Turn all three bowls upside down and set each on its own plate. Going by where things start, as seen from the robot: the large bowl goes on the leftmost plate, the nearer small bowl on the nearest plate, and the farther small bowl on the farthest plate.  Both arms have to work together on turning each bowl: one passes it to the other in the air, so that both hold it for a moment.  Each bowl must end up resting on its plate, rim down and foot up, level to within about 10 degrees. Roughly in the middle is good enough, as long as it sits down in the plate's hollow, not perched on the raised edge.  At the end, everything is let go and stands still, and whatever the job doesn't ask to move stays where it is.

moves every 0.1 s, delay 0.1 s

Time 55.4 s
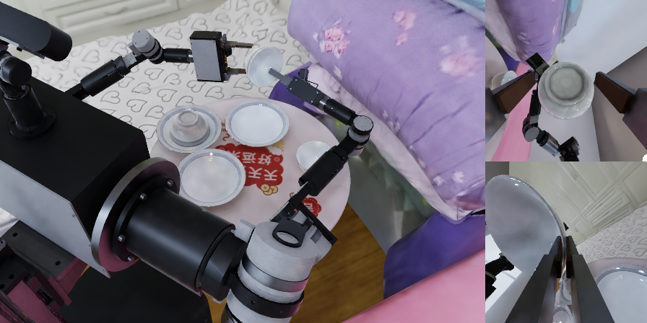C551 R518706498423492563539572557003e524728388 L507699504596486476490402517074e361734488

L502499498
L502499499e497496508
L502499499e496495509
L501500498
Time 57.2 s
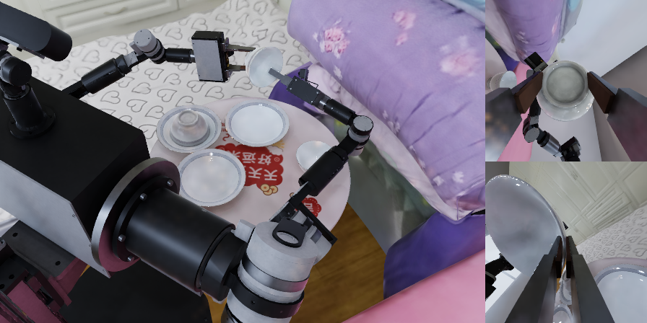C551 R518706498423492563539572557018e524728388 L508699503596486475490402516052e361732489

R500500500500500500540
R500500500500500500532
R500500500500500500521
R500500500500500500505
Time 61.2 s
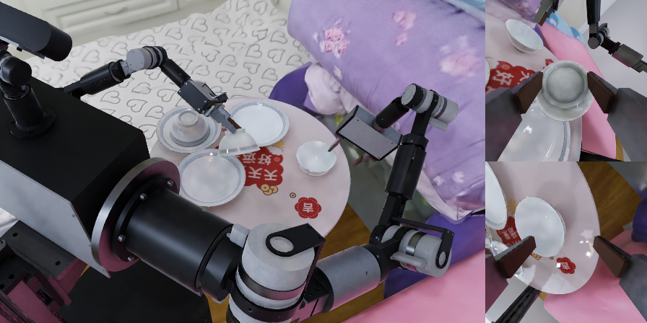C551 R568742448466593516584538460074e578714365 L490725448567548444470448420052e365728492

L461537479544524498490e505495502
L467527491536520499490e505495502
L476518497527515499490e505496501
L487509499516509499490e503498501
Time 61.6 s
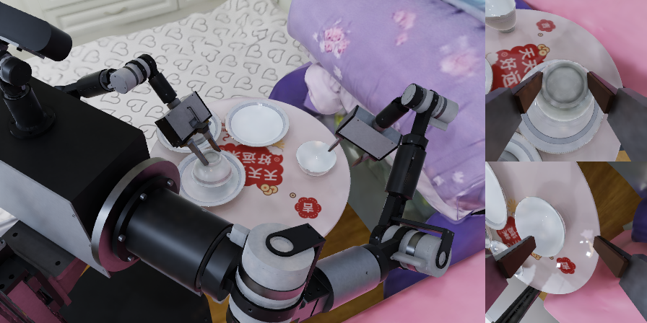C551 R568742448466593516584538460074e578714365 L476738443553575460444496417052e367727492

L495502500506504500490e502499500
hold
hold
hold
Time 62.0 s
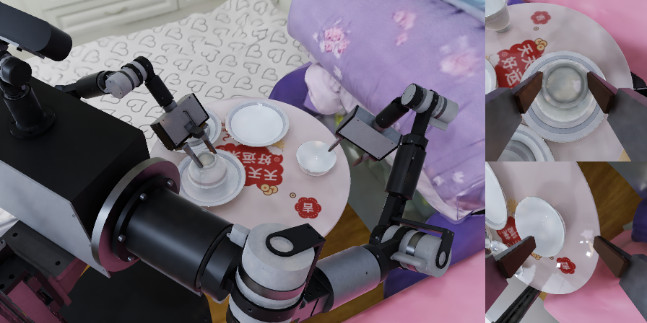C551 R568742448466593516584538460074e578714365 L475739443552577462441500419052e368726492

hold
R497506500500499500460 L501505500
R495511501500499500460 L502511500
R494513501500500500482 L502513500e500518478
R494513502 L502512500e501521473
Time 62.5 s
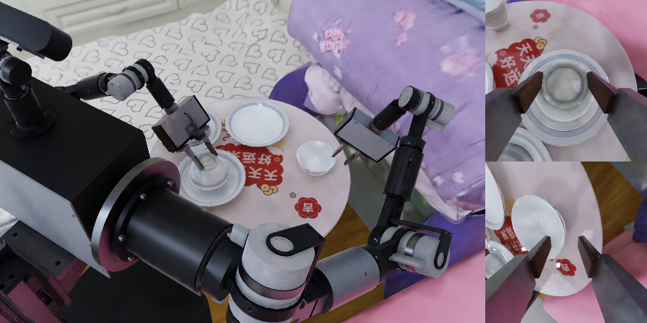C551 R567746448466593516584537460034e576716365 L475742444552577463441501419052e367729490

R494513502e488511502 L503511497
R493513501e487512503 L502512499
R495507501 L501507500e500510486
R497507501500499500490 L500505500e500511483
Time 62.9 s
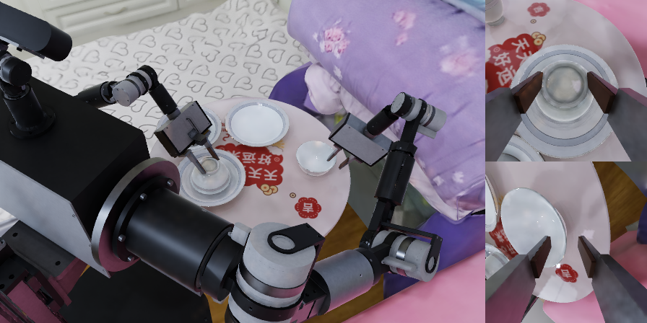C551 R564750449466593516584537460034e573719365 L476746443552577463441500419052e367734483

R496511502500499500490 L501506498
R497508501 L500505499
R497507501500500500490 L500503500
R497509501500500500490e491508501 L500503500e500506490
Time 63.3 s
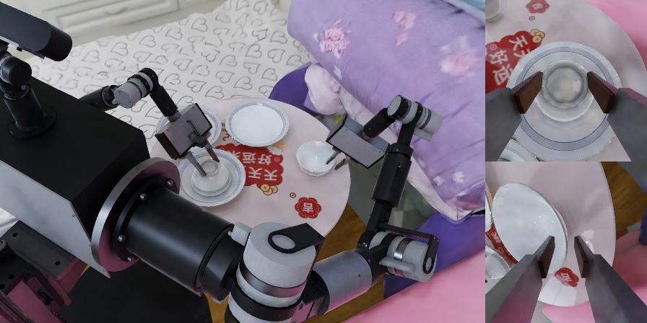C551 R563754450466593516584537461018e572721365 L476748443552577462441500419052e367736479

R498506500500500500482e492507502 L500502500500500500523e500506491
R498501500500500500485 L500500499499499500523
L500500500500499500518
hold
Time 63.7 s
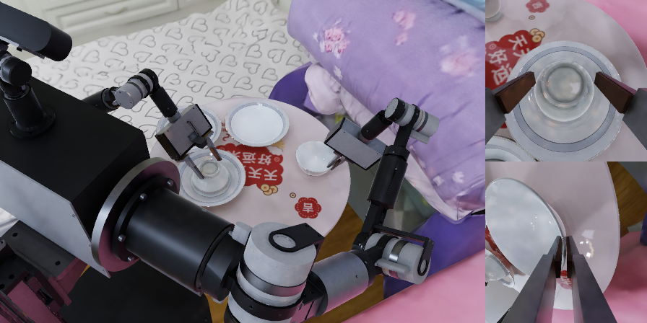C551 R563755450466593516584537461004e570722365 L476748443552577463442500419074e367737478

hold
hold
R500494500 L499496500
R500488500 L499491500
R500486501 L500489500
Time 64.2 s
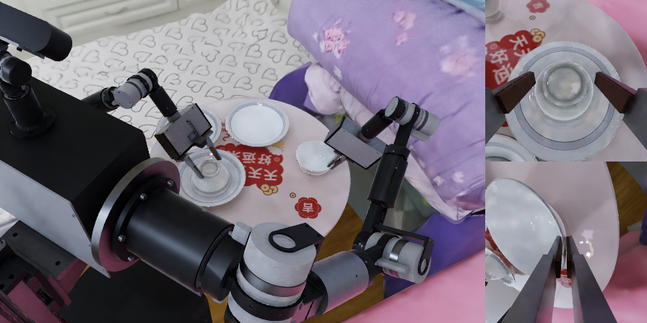C551 R563753450466593515584537460004e570722366 L476747443552577463442500419074e368737478

R500486501 L501488500
R500486501 L501488500
R500486500 L500489500
R500485500e496498507 L500489500
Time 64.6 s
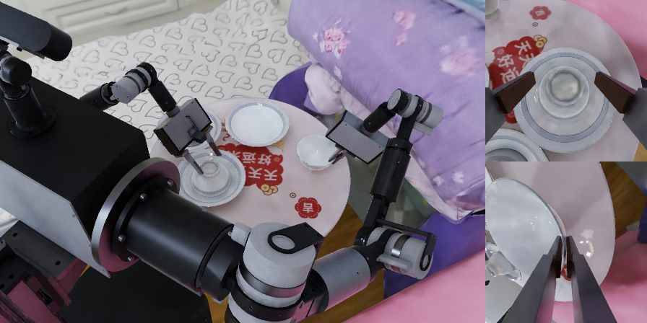C551 R562747450466593515584537460004e571719368 L476742443552577463442500419074e370735479

R500488501e494499507 L500491500
R499495501 L500496500
hold
hold
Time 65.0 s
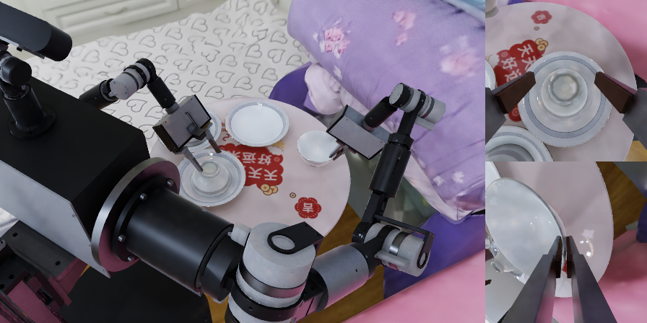C551 R562744450466593516584537460004e570719370 L476740443552577463442500419074e371734479

hold
L503497501497499500500e499500501
L510491504490494498500e497500503
L519482509480487497500e493502505
L526472518471482496500e490502506
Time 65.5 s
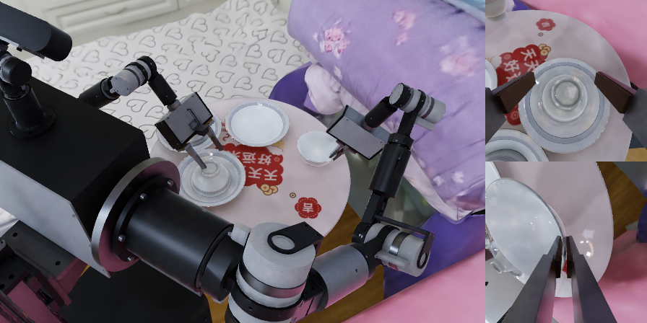C551 R562744450466593516584537461004e570719370 L481735445558569456450487414074e369734481

L530461530465479494500e488502508
L531451545460476494500e487502508
L528444561456474493500e486502508
L521441575455475491500e485502508
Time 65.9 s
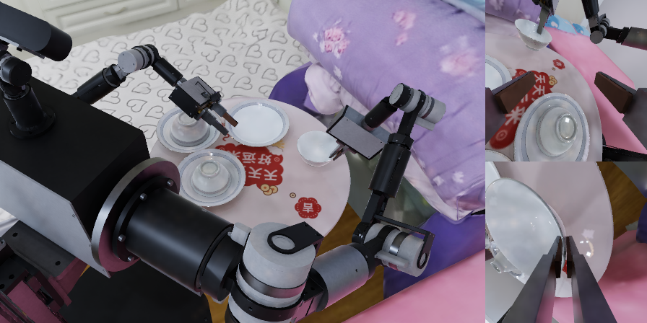C551 R562744450466593516584537461004e570719370 L494714463581532450477439424074e364735484

L512444586456477490500e486502508
L503450590459479490500e488501506
L496459583465482491500e490501505
L492471566474487492500e492501504
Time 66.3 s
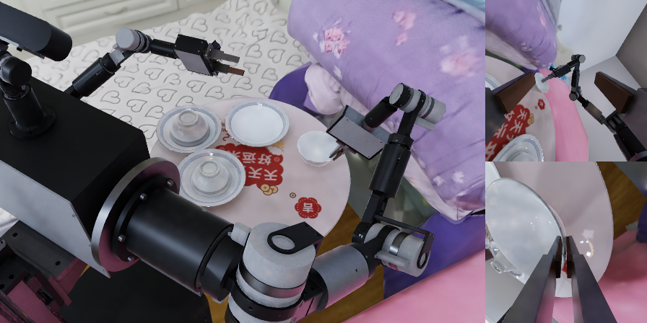C551 R562744450466593516584537461004e570719370 L497692500596493472483407467074e359736486

L493484540485493495500e495500503
L497495515495497499500e498500501
L500499503
L500500500
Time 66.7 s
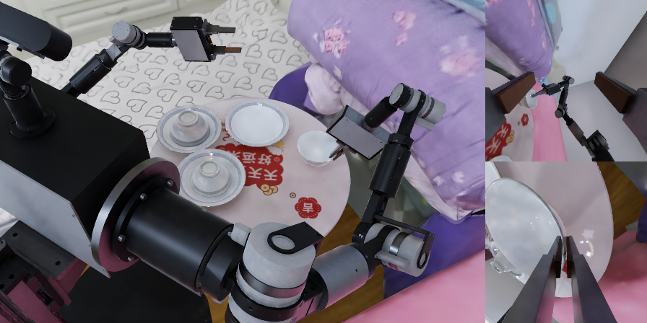C551 R562744450466593516584537461004e570719370 L495688510597486480482404478074e357736487

hold
hold
R495499504502498502496e498501501
R481497515507494507496e492504505
R462492527513489513496e484507510
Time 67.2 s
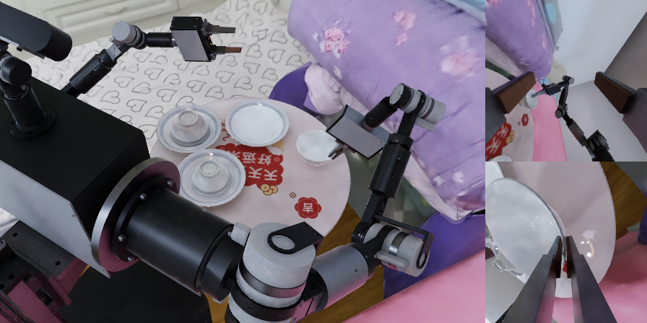C551 R559743453461590519584543466004e567720371 L495688510597486480482404478074e357736487

R445485537518485518496e476509514
R434477545524484523496e470511517
R428467548528485527496e464513517
R429457547531488529496e459513518
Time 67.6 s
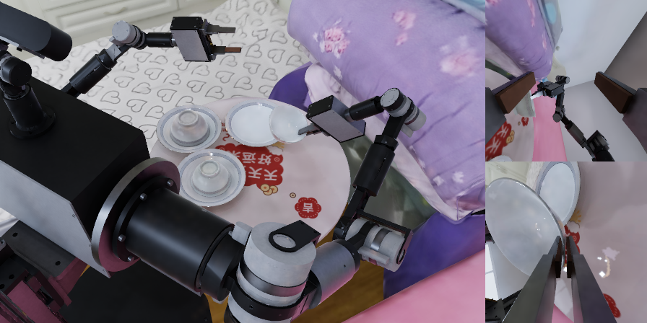C551 R533733472430562534568573506004e556724377 L495688510597486480482404478074e357736487

R437450546532493531496e456513516
R449448543531498531496e455511515
R463449539528503530496e455510513
R476456534524507529496e457508510
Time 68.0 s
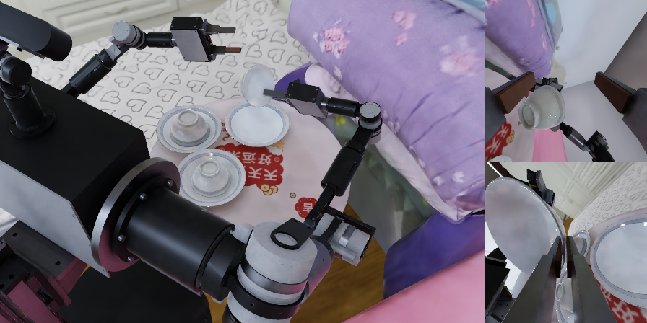C551 R511711491413505549531582547005e538728383 L495688510597486480482404478074e357736487

R487466529519509525496e462506507
R495476524513510521496e468504506
R499485518509508516496e476503504
R499493510505504509496e486501502
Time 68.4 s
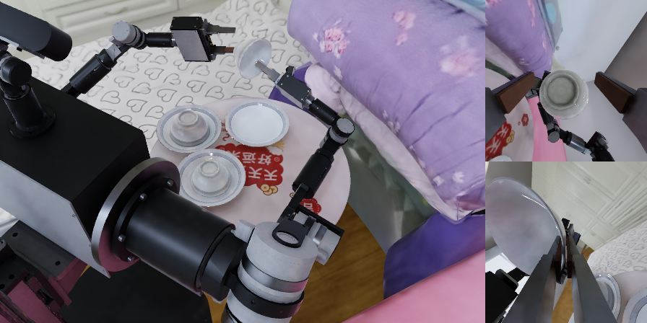C551 R508700502425467557514577563005e525730386 L495688510597486480482404478074e357736487

R499497503501502503496e495500501
hold
hold
hold
